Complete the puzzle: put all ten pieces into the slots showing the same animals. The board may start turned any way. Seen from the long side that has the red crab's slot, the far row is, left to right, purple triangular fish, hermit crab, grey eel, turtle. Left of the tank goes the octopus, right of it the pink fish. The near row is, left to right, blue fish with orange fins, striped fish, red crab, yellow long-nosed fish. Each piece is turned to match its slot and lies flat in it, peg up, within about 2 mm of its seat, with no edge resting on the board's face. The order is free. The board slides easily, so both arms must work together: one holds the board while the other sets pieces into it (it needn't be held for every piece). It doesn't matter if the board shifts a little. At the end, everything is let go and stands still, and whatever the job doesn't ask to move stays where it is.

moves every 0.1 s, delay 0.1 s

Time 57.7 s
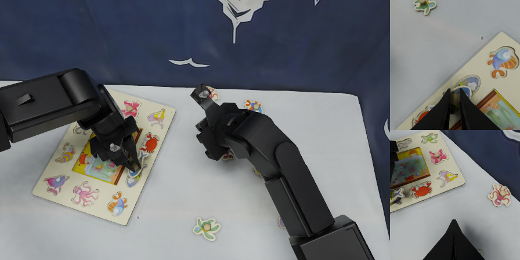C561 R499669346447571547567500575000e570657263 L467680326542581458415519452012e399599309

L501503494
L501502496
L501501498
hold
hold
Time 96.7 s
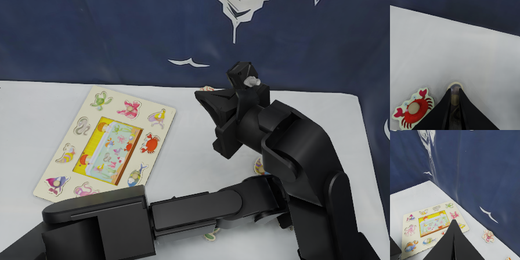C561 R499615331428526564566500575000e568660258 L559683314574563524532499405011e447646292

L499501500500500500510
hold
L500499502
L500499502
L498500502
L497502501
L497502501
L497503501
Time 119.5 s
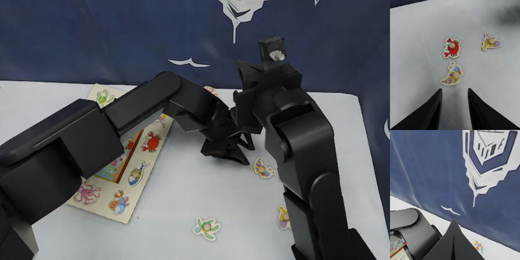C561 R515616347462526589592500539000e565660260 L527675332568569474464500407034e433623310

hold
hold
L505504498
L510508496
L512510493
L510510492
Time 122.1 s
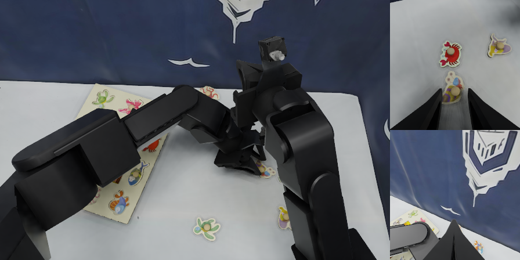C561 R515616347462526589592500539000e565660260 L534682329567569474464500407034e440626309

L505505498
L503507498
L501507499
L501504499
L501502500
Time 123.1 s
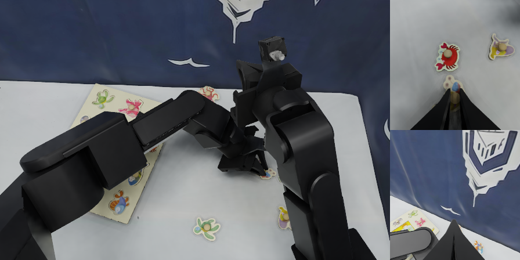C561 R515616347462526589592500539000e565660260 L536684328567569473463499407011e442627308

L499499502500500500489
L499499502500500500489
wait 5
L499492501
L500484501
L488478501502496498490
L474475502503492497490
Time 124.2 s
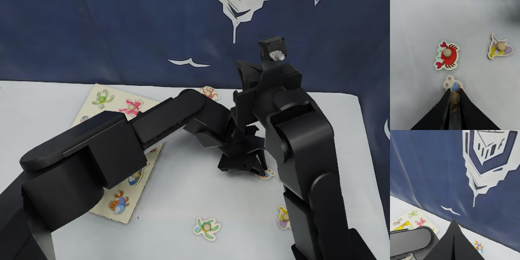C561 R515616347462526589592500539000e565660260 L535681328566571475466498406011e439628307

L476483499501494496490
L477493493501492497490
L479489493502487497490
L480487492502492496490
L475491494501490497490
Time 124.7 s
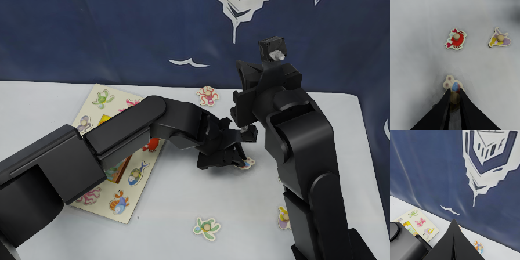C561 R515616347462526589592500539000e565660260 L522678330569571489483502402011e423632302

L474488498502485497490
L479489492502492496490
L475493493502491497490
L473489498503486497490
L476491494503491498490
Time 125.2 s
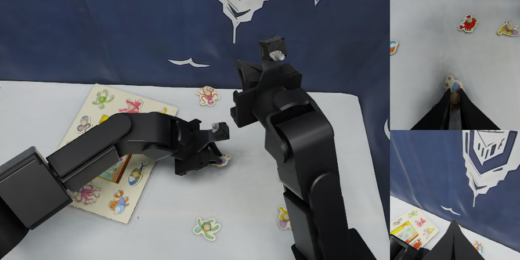C561 R515616347462526589592500539000e565660260 L510676332571570507506504400011e409637292

R493506504498498499500 L472495495502490500490
R486511509496496498500 L471490499503486499490
R487510510496496498500 L475490495503490498490e480509472
R484517511495495497500 L475495495502492500490e483508473
R482527512494494496500 L478491499503490499490
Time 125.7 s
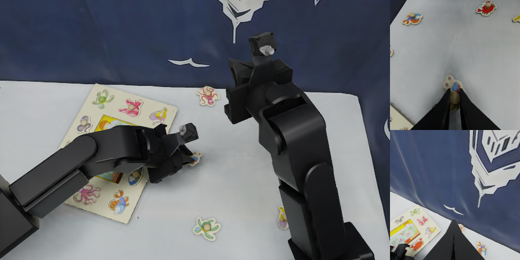C561 R512618349459529586590500543000e565659262 L495676332567571522526506404011e397640280

R479535514492493496500 L472490499504488499490
R488523509494496497500 L479494497502493499490
R488521509496497497500 L482494495502494499490
R484525511496495497500 L479492499503491499490
R480535513493493495500 L471493497503489500490
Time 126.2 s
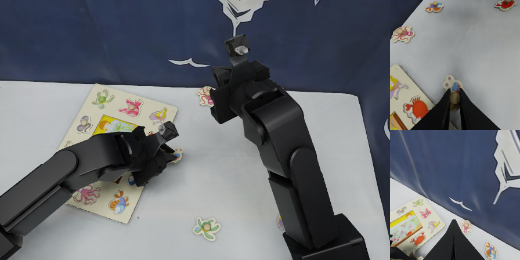C561 R505630354453538579586500551000e564658264 L485675333562570535542508410011e392641272

R487526510495496496500 L478495497502492501490
R488524510495496497500 L481493497502493500490
R484528510495495496500 L478491500503491500490
R482534513494494495500 L470493498503489501490
R487525509496496496500 L479494497502492500490
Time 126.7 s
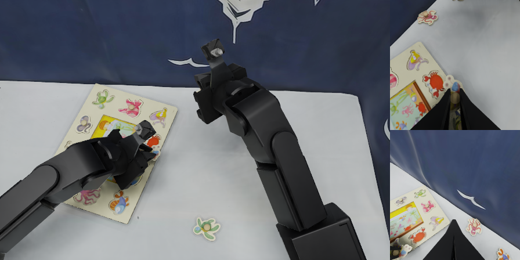C561 R496645360448548570580500560000e563656269 L472675334552570548559511420011e386641263

R489526509495497497500 L482493497502493500490
R485529510495495496500 L477492499502491500490
R481535512494494495500 L470493499502489501490
R488526509496496496500 L479494498502492501490
R489527508495496496500 L482493497503493500490
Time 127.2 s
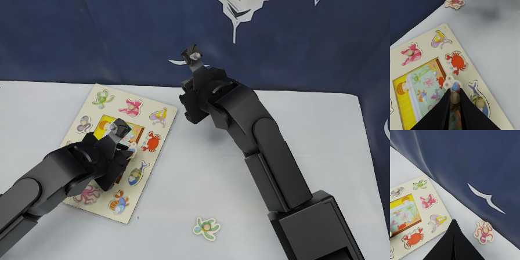C561 R491656364446555563576500565000e561654274 L462675335543571556570513430011e382640257

R487531509495495495500 L478492498503491501490
R484535511494494494500 L471493498502489502490
R489526507496496495500 L481493498502493501490
R493528507496497496500 L481492498502492500490
R491534506497496496500 L474493499502489501490
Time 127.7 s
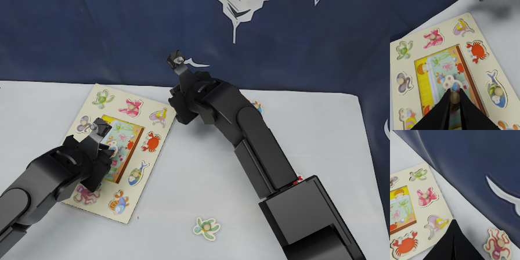C561 R484668368444562555570501571000e558651280 L452674335533571563580515442011e380640251

R491539507496496494500 L471494498502489502490
R497533501496498496500 L467493499502487502490e498502480
R505525499498500497500 L464492499503484502490e500504479
R507516497 L477493499503489500490
R508517495 L482495498502490500490
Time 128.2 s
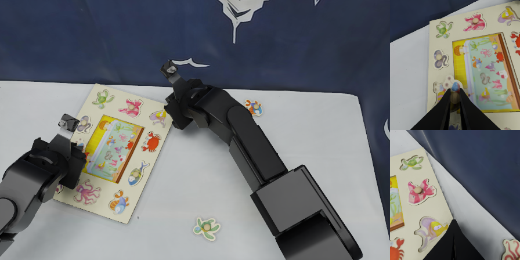C561 R481680370444565551567501574000e556649283 L434674336512571570591520464011e378641244

R508519494 L472493499502485500490
R508518495 L481494498501490500490
R508513496 L481496499501489501490
R507509498 L473496500502484501490
R507508499 L469500500502483500490
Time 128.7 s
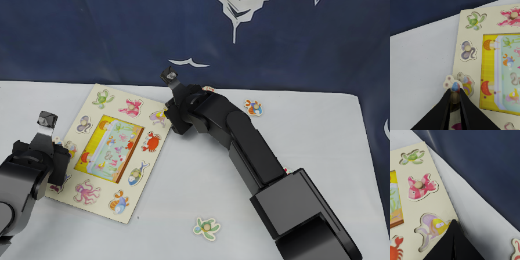C561 R481683368443565550567501574000e556650283 L421673338493569572597522488011e379642241

R507508499 L470505500500485501490
R507508499 L479505500499490501490
R507507499 L498505501501496500490
R506505499 L510504502
R504504499 L514506501
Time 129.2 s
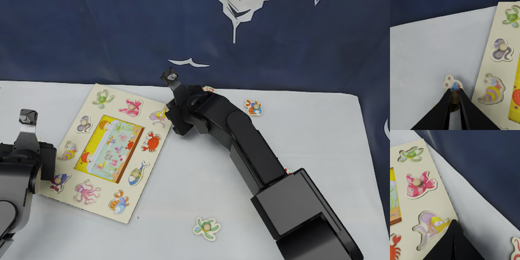C561 R482683368444565550567500574000e556650283 L414676338481569570597524503011e382645240

R504504499 L512505501
R504504499 L510503502
R504504499 L510501503
R503503499 L509499503
R502503499 L508499503
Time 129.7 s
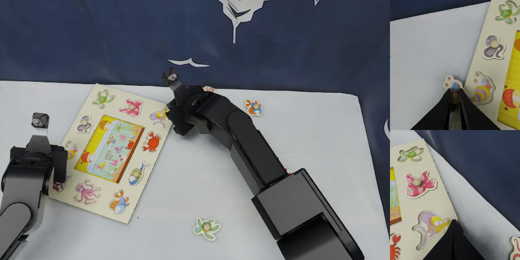C561 R482683368444565550567500574000e557650282 L418679338481570569597524503011e386648241

R502503499 L508500502
R502503499 L509501503
R502503499 L508499502
R501503499 L505497502
R502503499 L503496502
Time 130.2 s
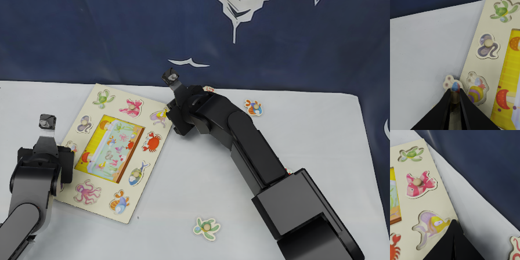C561 R482683368444565550567500575000e557650282 L420680338481570569597523503011e388649241

R501503499 L502496502
R501503499 L502496502
R501503499 L502495502
R501503499 L502496502
R501503499 L502496501
R501503499 L502498501
R501503499 L502498500
R501503499 L502498500
R501503499
R501503499
R501503499
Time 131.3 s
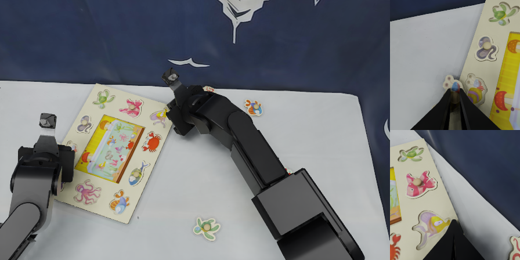C561 R482683368444565550567500575000e557650282 L421680339481569570597523503011e388650242

R501503499
R501503499 L504501501
R501503499 L507503502
R501503499 L509504502500501499490
R501503499 L506505502
R501503499 L504506502
R501503499 L505506502499501500490
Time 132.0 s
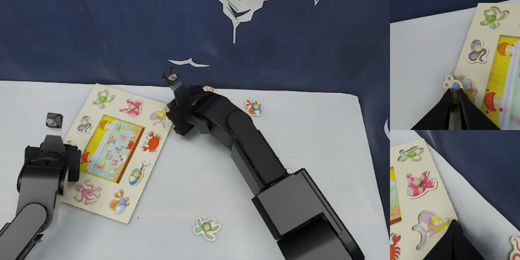C561 R482683368444565550567500575000e557650282 L424679340483568571597523502011e390651242

R501503499 L503507501
R501503499 L499506500
R501503499 L498506500
R501503499 L498505500
R501503499 L498505500
R501503499 L498505500
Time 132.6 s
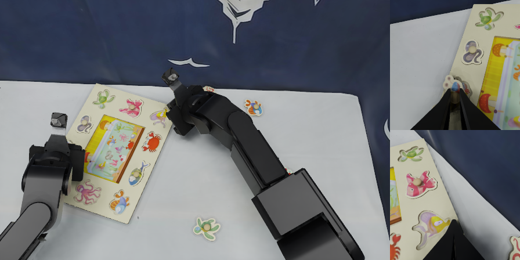C561 R482683368444565550567500575000e557650282 L426680340484568571597522501011e391651243

R501503499 L499504500
R501503499 L500502500
R501503499
R501503499
R501503499
R501503499 L502504499
R501503499 L504506498
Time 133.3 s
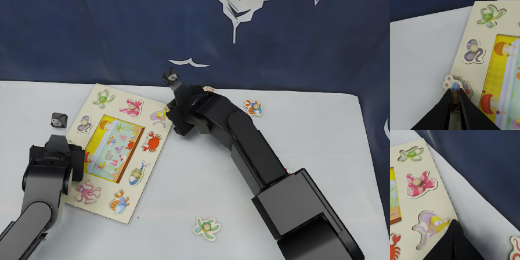C561 R482683368444565550567500575000e557650282 L426681340483569571597523501011e391651243

R501503499 L504505498
R501503499 L504504498
R501503499 L503504499500501501490
R501503499 L504503500
R501503499 L502502501
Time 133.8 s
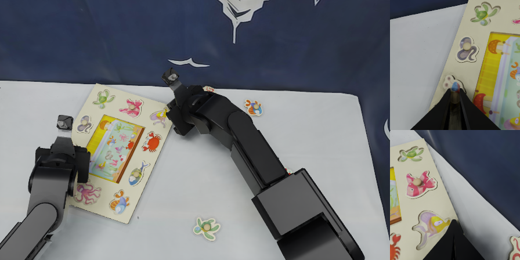C561 R482683368444565550567500575000e557650282 L428683340484569571598522500011e392652244

R501503499 L502500501
R501503499 L502501501
R501503499 L503501500
R501503499 L502500500
R501503499 L502500499
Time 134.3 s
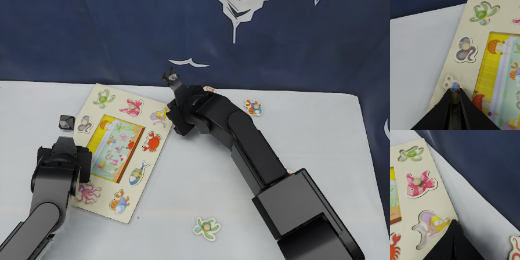C561 R482683368444565550567500575000e557650282 L429683340484569571597523500011e393653244

R501503499 L502500500
R501503499 L502500500
R501503499
R500503499
R500503499
R500503499
R500503499 L501501499500500500515
R500503499 L501500499500500500515
R500503499 L501500499500500500512
R500503499 L497499500
R500503499 L497499500
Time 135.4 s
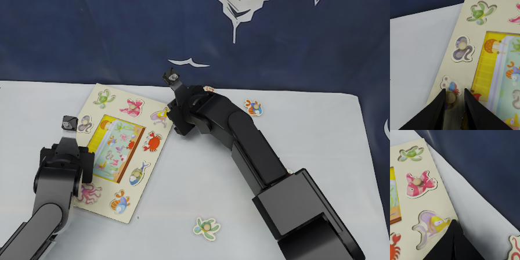C561 R483683368444565550567500575000e557650282 L430683340484569571597523500024e393653244

R500503499 L497499500
R500503499 L497499500
R500503499 L497493496
R500503499 L498487492
R500503499 L499477480
R500503499 L499474466
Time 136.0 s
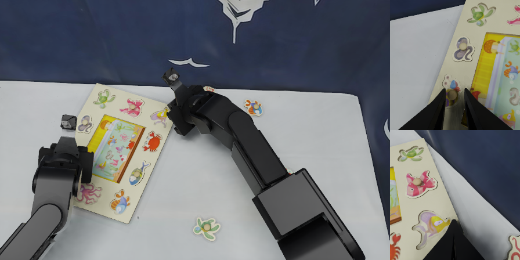C561 R483683368444565550567500575000e557650282 L430680338483569570597523500024e393653243

R500503499 L500485474
R500503499 L501493490
R500503499 L499497500
R500503499 L498498500
R500503499 L498497500
R500503499 L498498500
R500503499 L499498500
R500503499 L498499500
R500503499 L499499500
R500503499
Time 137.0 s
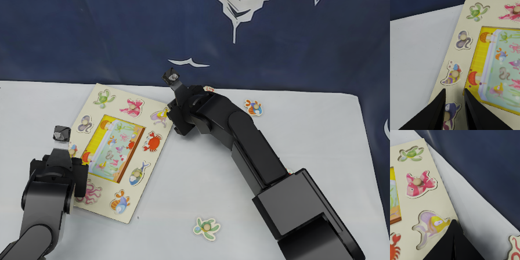C561 R483683368444565550567500575000e557650282 L430676331484569571597523499024e390651238

R500503499
R500503499
R500503499
R498495503 L508494493501503499510
R496487507 L517488486501507498510
R508482503501504502500 L526490478500512497505
R518477498503509504500 L530495475500514496500
R519476495504508504500 L527499477499512497500
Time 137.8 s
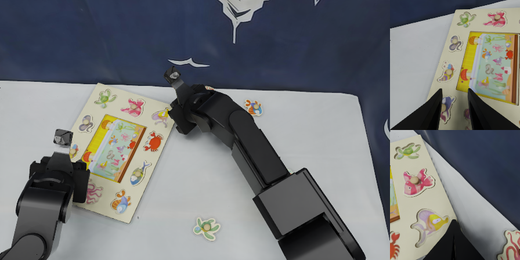C561 R488683367449568552571500570000e558651280 L437670325495567574597520488034e387650235

R519473495506509505500 L528501477499512497500
R521468497507512506500 L532500477500513496500
R521469494507511506500 L531502474498513496500
R523472494507510505500 L532501475498513496500
R525471495508511505500 L531500476499513497500
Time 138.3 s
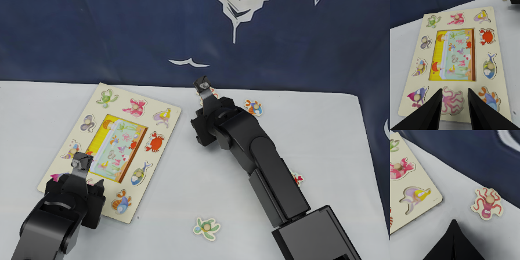C561 R502681361459566563584501554000e565658266 L450669316514566574594515469034e385648231

R526471495508512505500 L533501474498513496500
R527473493507512504500 L533503473497513496500
R527472493508512504500 L533502474498513497500
R528472494508512504500 L533502474498513497500e505504493
R529473494508512504500 L533502474498513496500e506504493
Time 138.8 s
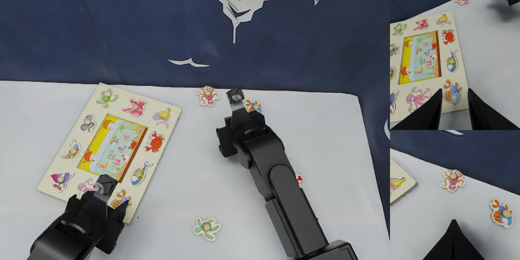C561 R517678355472562574593499536000e568661253 L463668306531566568586511451034e385648230

R529473494508512504500 L534502475498512495500
R529474494508512503500 L535501476498512495500
R529475494508513503500 L537502476497513495500
R529475493508513503500 L538503476497514495500
R525476495508511503500 L534502480498512495500
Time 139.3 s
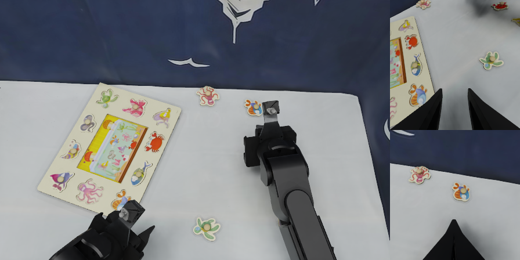C561 R534675349490557582599499513000e570663241 L477669295548565558574505433034e387649229

R521478496507509503500 L533505487498510496500
R519478498507508502500 L532508492498508497500
R516479499507507502500 L530511495498507498500
R510481501506505502500 L522510495498505499500
R504482503505502502500 L516511501
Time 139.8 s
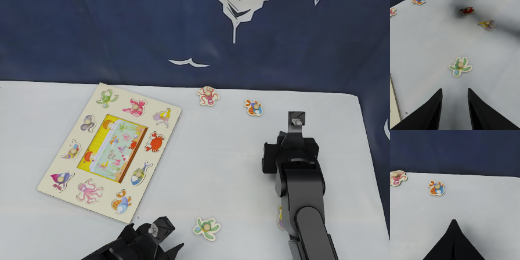C561 R546673345503553585600499498000e570664233 L491671289560564549563500422034e393653232

R499482505504501502500 L514511504
R499482505504501502500 L512512506
R498482506505500502500 L511510504
R498482506505500502500 L509508502
R499483506504501502500 L510507501
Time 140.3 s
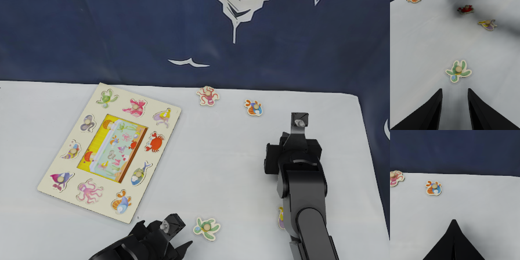C561 R546672344503553585600499497000e570664233 L494674291560564548563500422034e396655234

R498486505504500502500 L510508502
R497490505503500502500 L511509502
R498494503 L510508503
R499497502 L508505501
R499498501 L506504500
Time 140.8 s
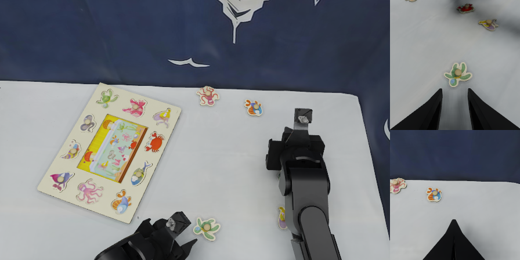C561 R547669346503550587600499497000e570664233 L496676293560564548563500422034e398656235

L506503499
L506503499
L506503499
L506503499
L504502499
L502502499
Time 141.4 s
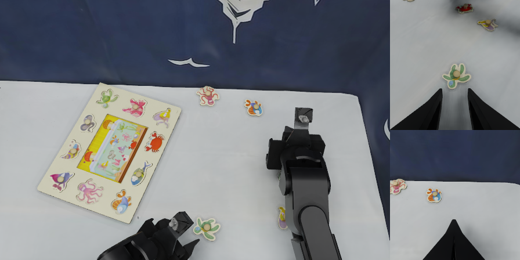C561 R547669346503550587600499497000e570664233 L497676292560564548562499422034e398657236

hold
hold
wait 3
L505503504
L510505508
L511506509
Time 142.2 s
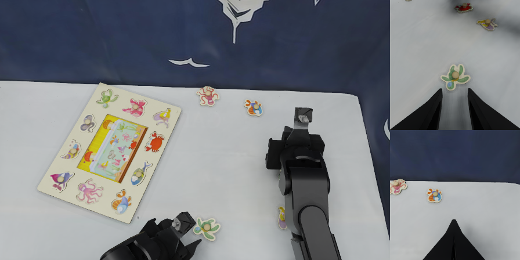C561 R546669346503550587600500497000e570664233 L498677293561564547562499422034e400657236

L508506507
L504506504
L504504503
L504504503
L505504504
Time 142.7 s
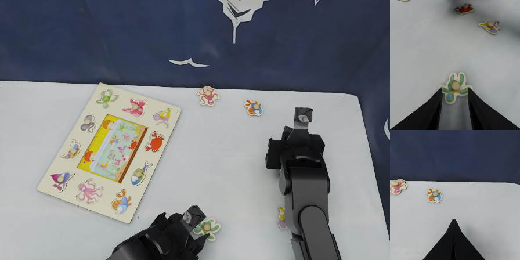C561 R546669346503550587600500497000e570664233 L502679296561564547562499422034e404659239

L505504504
L504504503
L502502501
hold
hold
